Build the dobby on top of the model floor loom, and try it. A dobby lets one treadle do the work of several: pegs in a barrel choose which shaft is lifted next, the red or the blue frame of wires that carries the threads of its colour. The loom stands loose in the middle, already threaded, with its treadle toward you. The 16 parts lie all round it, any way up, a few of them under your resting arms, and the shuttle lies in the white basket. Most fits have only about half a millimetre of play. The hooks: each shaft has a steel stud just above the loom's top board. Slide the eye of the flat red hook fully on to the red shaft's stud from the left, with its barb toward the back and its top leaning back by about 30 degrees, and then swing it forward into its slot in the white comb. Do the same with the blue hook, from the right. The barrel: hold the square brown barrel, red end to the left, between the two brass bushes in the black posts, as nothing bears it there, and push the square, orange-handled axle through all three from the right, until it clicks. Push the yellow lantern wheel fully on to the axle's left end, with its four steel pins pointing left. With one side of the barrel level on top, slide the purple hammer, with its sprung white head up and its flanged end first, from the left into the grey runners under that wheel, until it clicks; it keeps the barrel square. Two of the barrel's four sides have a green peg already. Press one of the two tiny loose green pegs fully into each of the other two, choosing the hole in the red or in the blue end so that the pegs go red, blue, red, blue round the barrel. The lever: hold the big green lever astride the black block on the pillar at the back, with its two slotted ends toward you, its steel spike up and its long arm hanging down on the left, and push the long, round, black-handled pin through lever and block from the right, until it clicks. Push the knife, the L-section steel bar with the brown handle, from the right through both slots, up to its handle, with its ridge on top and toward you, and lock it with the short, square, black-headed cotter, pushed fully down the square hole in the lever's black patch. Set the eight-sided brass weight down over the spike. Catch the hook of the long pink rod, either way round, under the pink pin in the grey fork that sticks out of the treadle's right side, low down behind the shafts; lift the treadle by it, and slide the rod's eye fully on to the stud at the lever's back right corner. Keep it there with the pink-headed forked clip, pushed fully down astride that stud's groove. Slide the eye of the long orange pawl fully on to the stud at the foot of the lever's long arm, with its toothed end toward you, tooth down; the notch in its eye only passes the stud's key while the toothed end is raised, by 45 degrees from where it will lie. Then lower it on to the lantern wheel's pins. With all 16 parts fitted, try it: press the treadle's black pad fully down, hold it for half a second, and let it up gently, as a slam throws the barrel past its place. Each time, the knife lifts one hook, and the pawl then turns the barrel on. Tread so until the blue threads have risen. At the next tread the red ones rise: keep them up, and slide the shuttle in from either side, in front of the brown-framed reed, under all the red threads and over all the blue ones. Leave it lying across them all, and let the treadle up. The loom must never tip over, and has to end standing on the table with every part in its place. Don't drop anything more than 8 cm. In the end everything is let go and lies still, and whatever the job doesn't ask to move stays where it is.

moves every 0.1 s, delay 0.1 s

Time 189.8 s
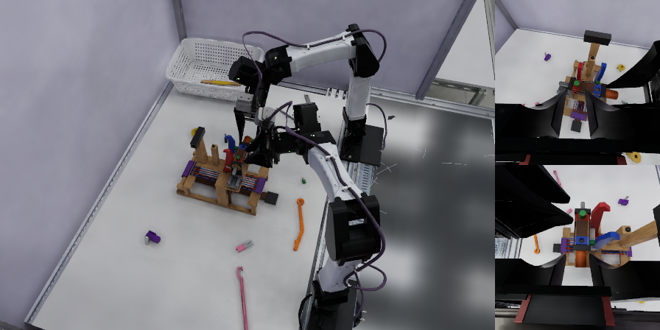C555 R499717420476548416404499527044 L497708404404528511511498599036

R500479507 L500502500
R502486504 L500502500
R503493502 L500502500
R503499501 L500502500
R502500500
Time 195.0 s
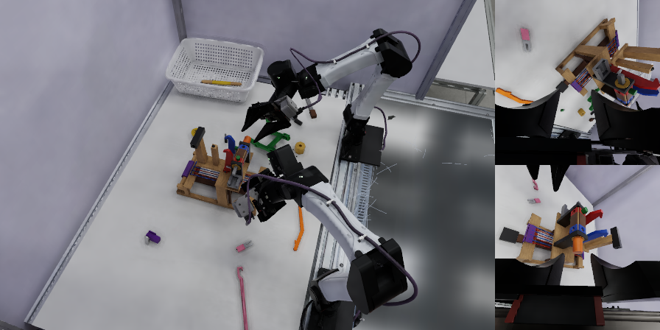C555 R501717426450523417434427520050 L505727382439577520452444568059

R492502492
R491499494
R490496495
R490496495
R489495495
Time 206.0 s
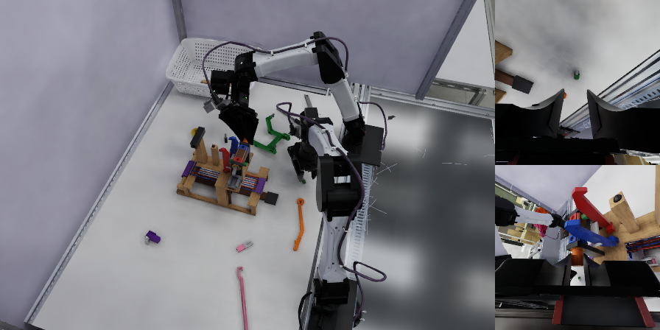C555 R498719421495524403433571521020 L547759417495599516596500529043

hold
L498504502500501500500
L497509504500502500500
L497514505500503500500
L497515505500503500500
L497511504501503500500
L497508503
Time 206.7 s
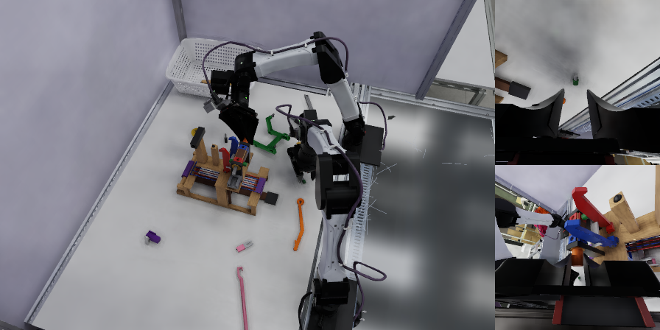C555 R498719421495524403433571521020 L548763418495599516596500528043

L497507503
L497506503
L497507502
L497508502
L497507501
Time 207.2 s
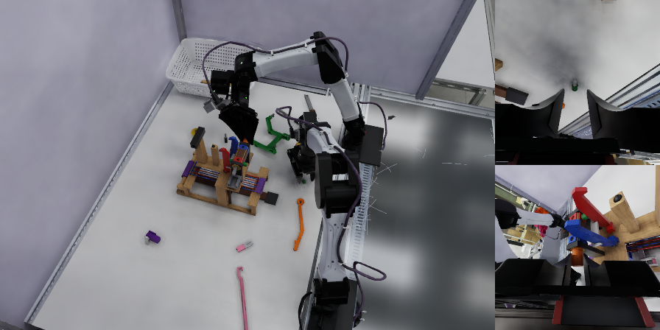C555 R498719421495524403433571521020 L548766419496599517596500528043

L497507501
L498504500
L498502501
L498501500
L497501500
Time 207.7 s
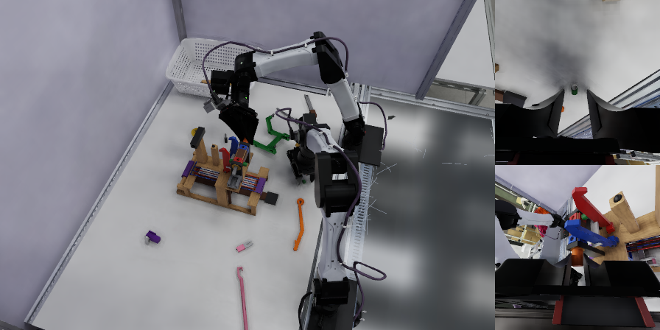C555 R498719421495524403433571521020 L548768420496598517596500527043

L497501500
L497501500
L498501499
L498500499
hold
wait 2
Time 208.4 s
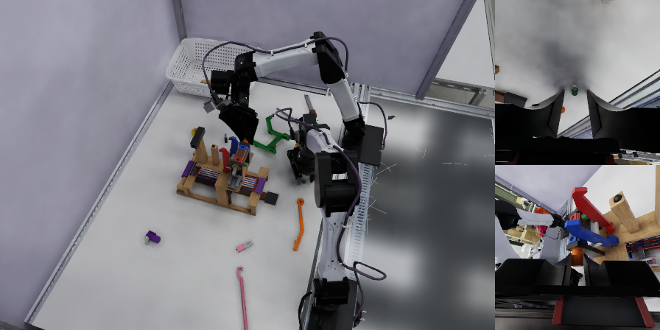C555 R498719421495524403433571521020 L548768420496599517597500526043

hold
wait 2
L499499500500500500460
L499499500500500500460
L500499500500500500473
L500499500500500500491
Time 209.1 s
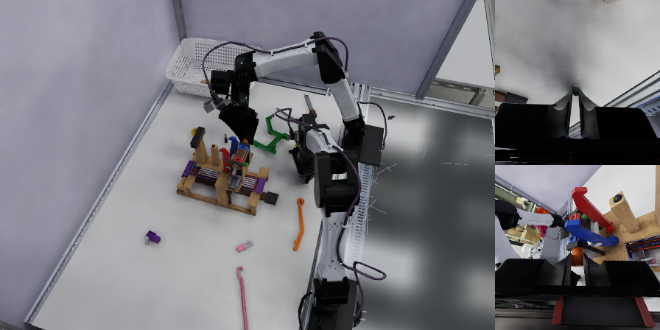C555 R498719421495524403433571521020 L547768420496599517597500526011

L500499500500500500491
L500499500500500500491
L500496500
L501492500
L501486500
L501480499
L500469498500498500491
L498459498501495500491
L495451491501488500490
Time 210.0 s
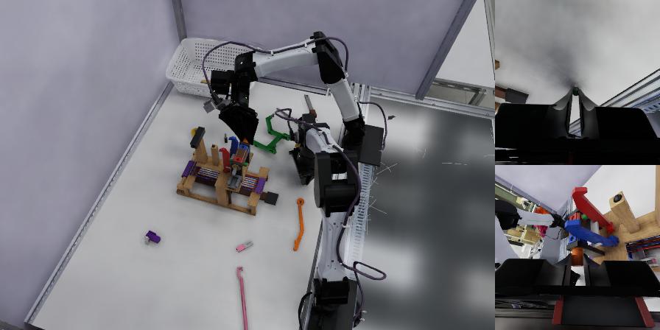C555 R498719421495524403433571521020 L547766418496599513597501526011

L492446482500481499490
L491446473500475499490
L492450470500472499490
L495457468499471500490
L496466464497471501490
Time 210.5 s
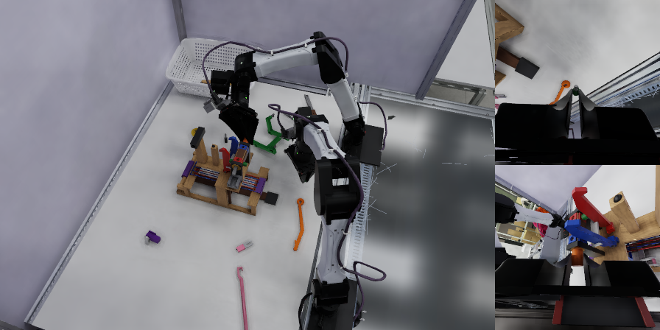C555 R498719421495524403433571521020 L544753412496599511589499545011

L496474460495471501490
L495478459495470502490
L493479459496470503490
L493479460497470504490
L492481461498470504490
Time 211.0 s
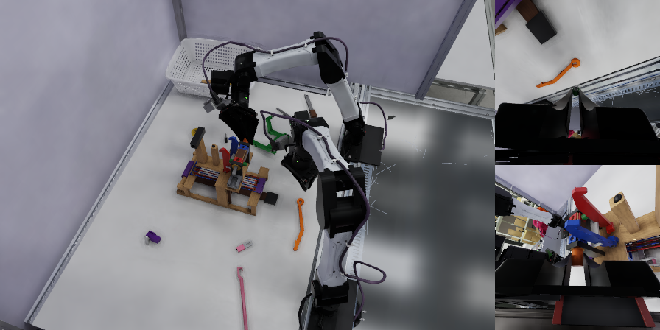C555 R498719421495524403433571521020 L543746399494600504570502571011

L491483462498469504490
L489487463498469505490
L487489464498470505490
L485492465499470506490
L483494465499470506490
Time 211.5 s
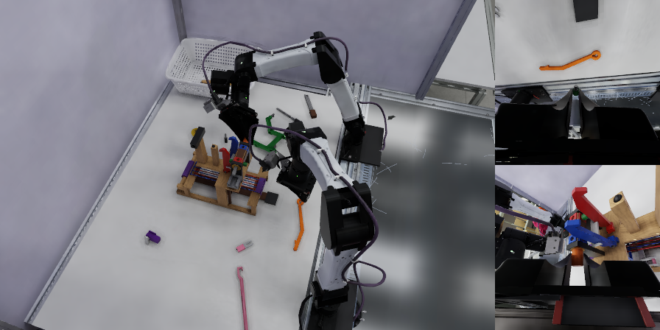C555 R498719421495524403433571521020 L540743387492600499543504590011

L481497466500470506490
L479499467500471506490
L477501468500471506490
L475503470501472506490
L472505471501472507490
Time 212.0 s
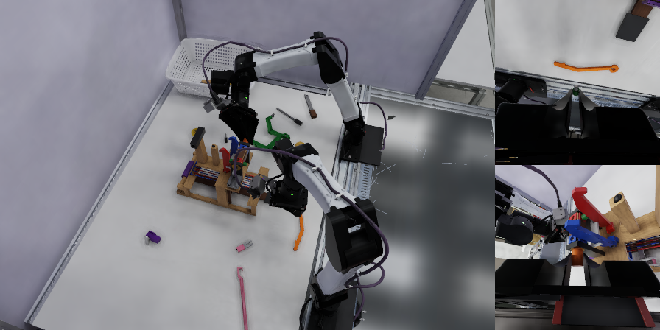C555 R498719421495524403433571521020 L534744375490599495510506599011

L470507473502472507490
L468509474502473508490
L468511474502473508490
L467515473502474508490
L467517473502474507490
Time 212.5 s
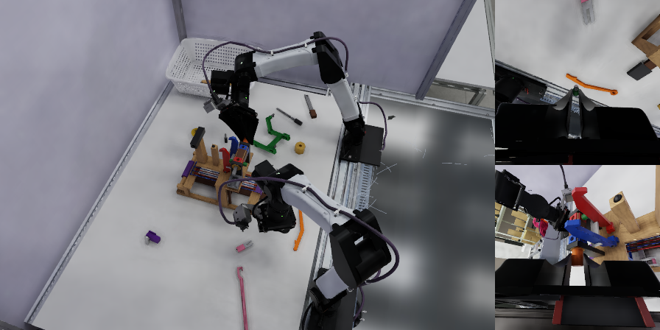C555 R498719421495524403433571521020 L524748363490599492476505597011

L474512482502481507490
L478513485501485507490
L482513489501488507490
L483515486501488506490
L483513487501488506490
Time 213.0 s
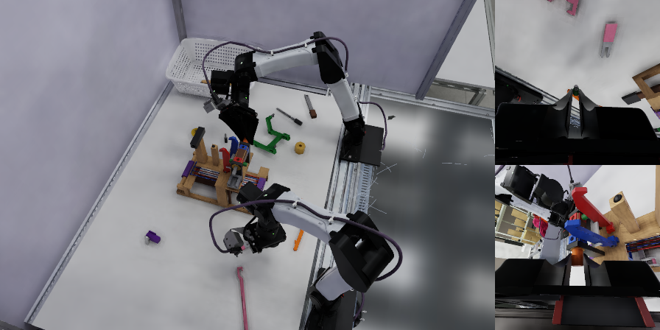C555 R498719421495524403433571521020 L516756356489599491455503589011

L486511492500492506490
L490510496500495506490
L492509497500497505490
L494509496499497504490
L494509496499497504490
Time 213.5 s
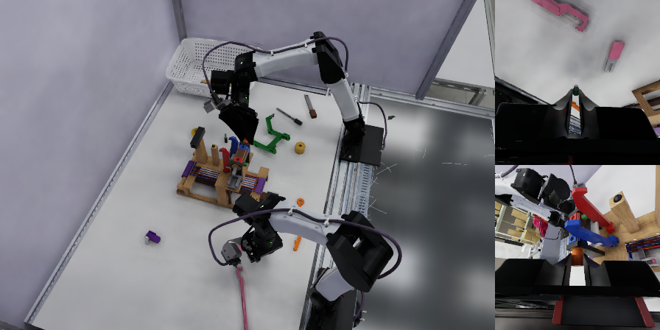C555 R498719421495524403433571521020 L514761353488599492449501586011

L494509497498497504490
L495510496498497503490
L495507496498497503490
L496505496497497502490
L496503496497497502490
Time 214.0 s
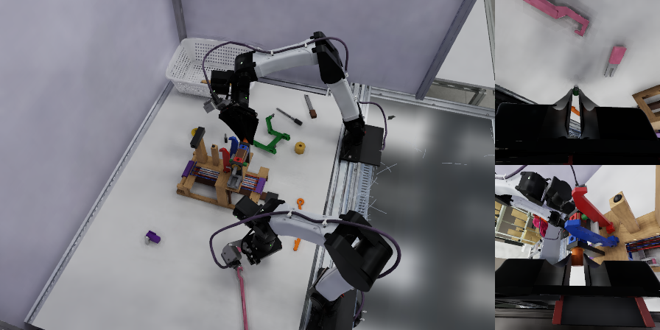C555 R498719421495524403433571521020 L513763353487599493448499585011

L497502496497497502490
L497502496497498502490
L497502495497498502490
L497502496497498502490
L499502497
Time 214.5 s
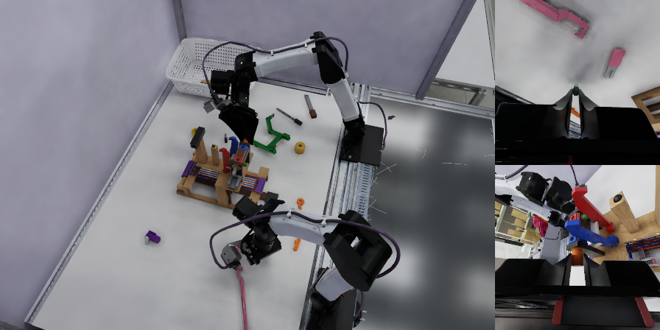C555 R498719421495524403433571521020 L513764353485599492447499585011

L500501498
hold
hold
hold
hold
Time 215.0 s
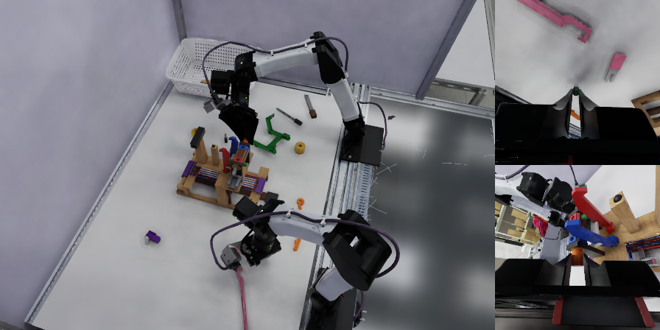C555 R498719421495524403433571521020 L512764352484598490445500584011

L501502500
L501504500
L501505500
L500506501
L499506502
L499506502
L499506502
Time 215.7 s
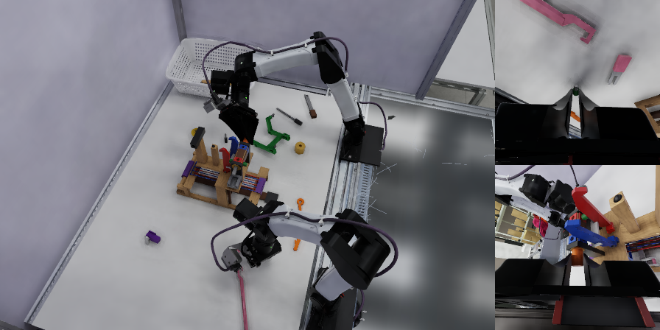C555 R498719421495524403433571521020 L513766352485598489445501584011

L498506502
L498504503
L498502503
L498500502
L499500502
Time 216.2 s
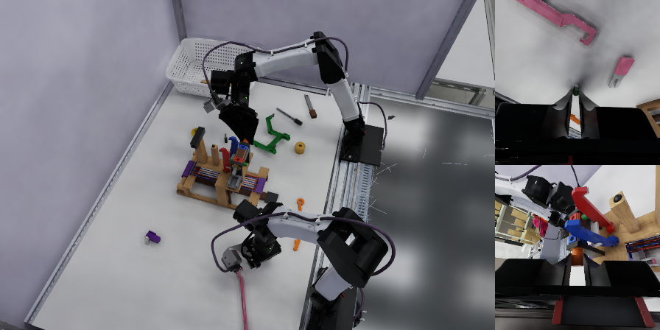C555 R498719421495524403433571521020 L513768352485598489445501584011

hold
hold
L500500501501501501526
L500500501501501500526
L500500501500501500523
hold
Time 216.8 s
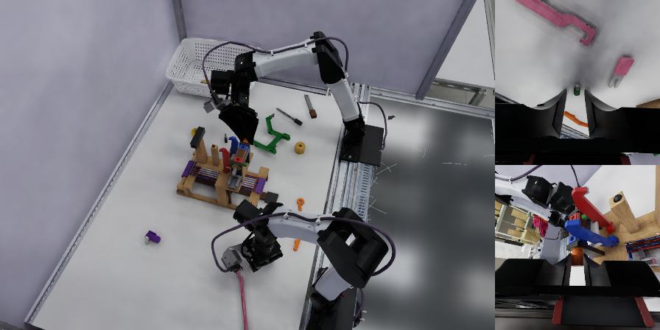C555 R498719421495524403433571521020 L513768352485598489446501584034

hold
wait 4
L501493501
L502487502
L502487502
L500487502
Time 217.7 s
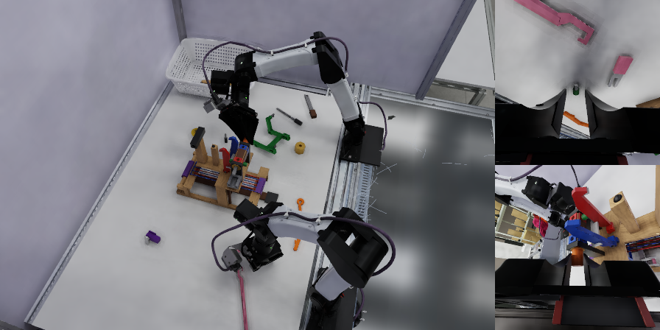C555 R498719421495524403433571521020 L513768352485598489446501584035

L498489502
L498490502
L497490502502499502500
L496490503502499502500
L496491503502499502500
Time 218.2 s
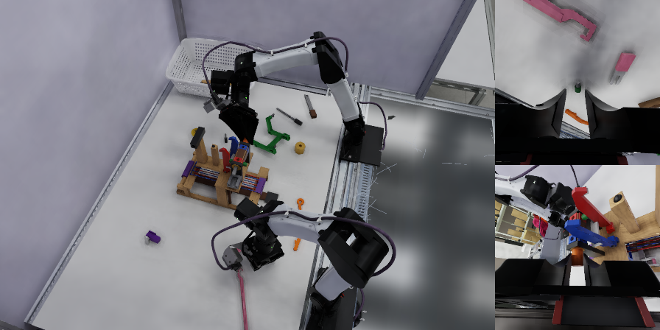C555 R498719421495524403433571521020 L513767352486598488447502585035

L497494502
L499498500
hold
L501494500
L502488501
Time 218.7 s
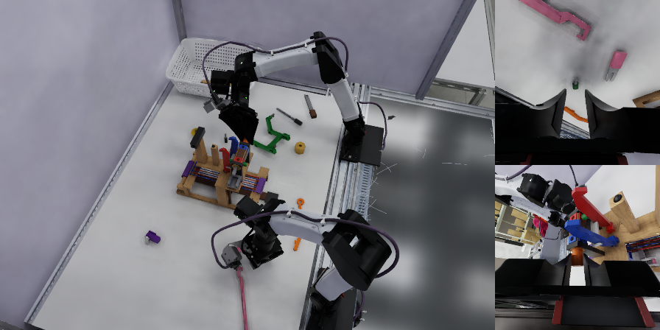C555 R498719421495524403433571521020 L513765353484598490446500584035

L504482502500506500500
L506479503500513499500
L508483501499521498507
L509489499498526496507
L510493498497529495505
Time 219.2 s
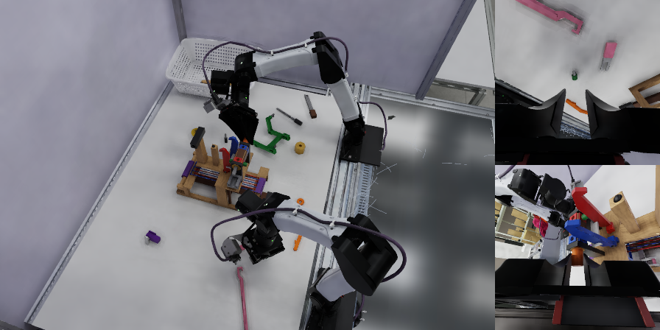C555 R498719421495524403433571521020 L513758354483598491454500589039

L510495499497531495500
L508495499497532496500
L507496499497532496500
L507496499497532496500
L506496499498532496500
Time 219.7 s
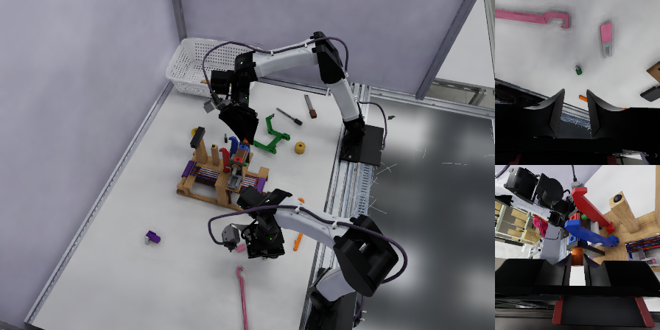C555 R498719421495524403433571521020 L516756352484598492484505599042

L505497499498532496500
L505497499498532497500
L504497499498532497500
L504497500498533497500
L502497500498532497500
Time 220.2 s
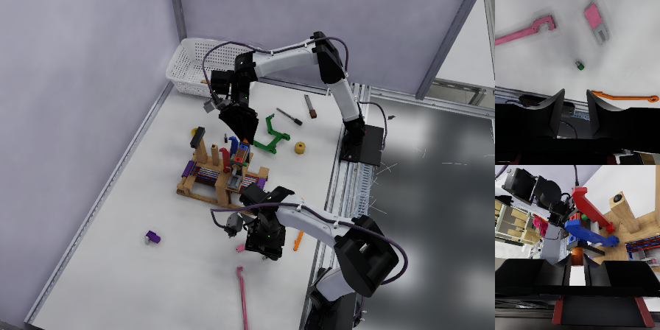C555 R498719421495524403433571521020 L518755351485599493518509598042

L502497500497532497500
L501498500497532497500
L501498500497532497500
L501499499497532497500
L501499499497532497500
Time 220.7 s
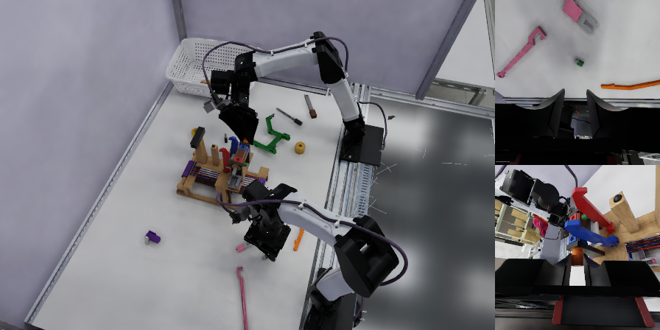C555 R498719421495524403433571521020 L518754350485599494550513586042

L500500500497532497500
L500500500497532497500
L500500501497532497500
L500500501496532496500
L500501501496532496500
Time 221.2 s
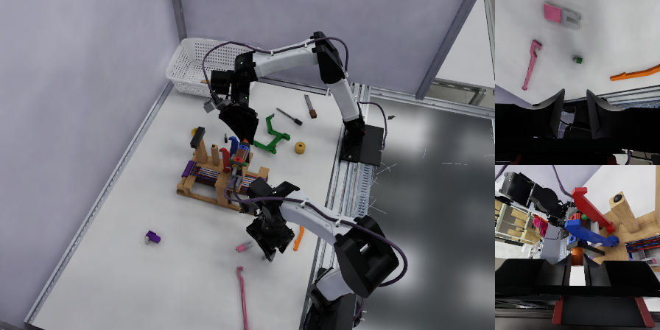C555 R498719421495524403433571521020 L518753348486599494576515563042

L499501501496532496500
L499502502496532497500
L499502502496532497500
L499503502495532496500
L499504502495531496500
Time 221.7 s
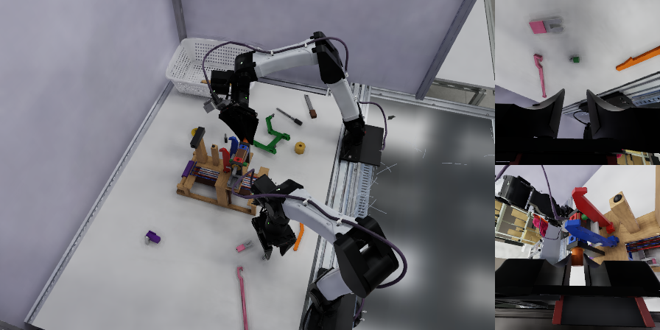C555 R498719421495524403433571521020 L518753348486599494593515533042

L499505501494531496500
L499505502494531496500
L499506502494532496500
L499507501493532496500
L500509501493532496500
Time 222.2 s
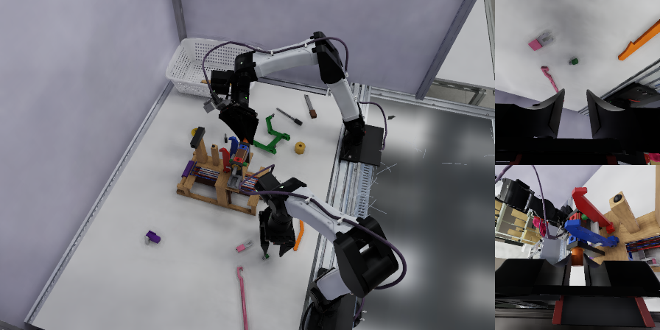C555 R498719421495524403433571521020 L517752349486599494599514500042

L501510501492531496500
L501511501492531496500
L501513500492531496500
L502514500491531496500
L502515501491532496500
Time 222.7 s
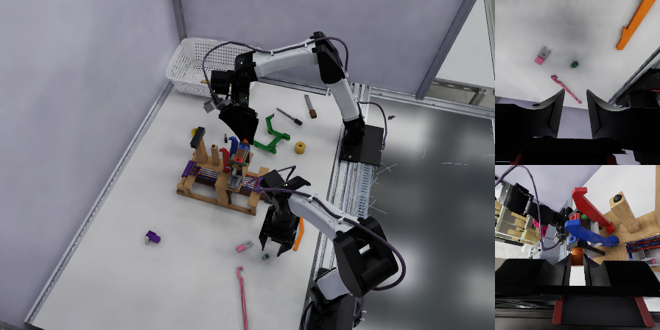C555 R498719421495524403433571521020 L516753351486599494594512467042

L502515503492532496500
L501516504492532496500
L502517504492531496500
L502517505492531497500
L503517505493531497500
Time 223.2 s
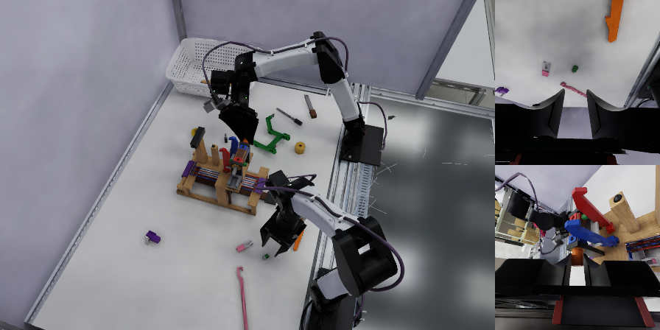C555 R498719421495524403433571521020 L516754353485599492577507437042

L503517505493530497500
L503515504494524497500
L502513502495516497500
L502512500496510497500
L502512498496507497500
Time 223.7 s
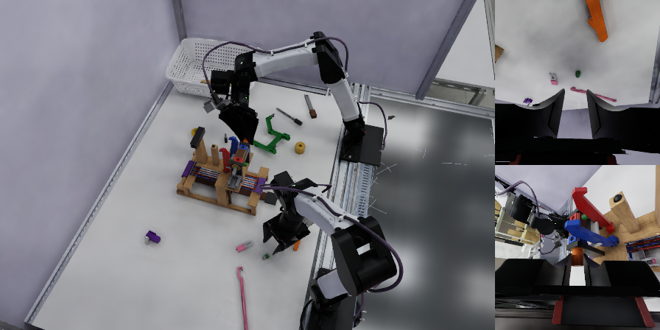C555 R498719421495524403433571521020 L516756355484598493559503419042

L503511497496505498500
L503511497497504498500
L503510497497503498500
L502506499
L501503501
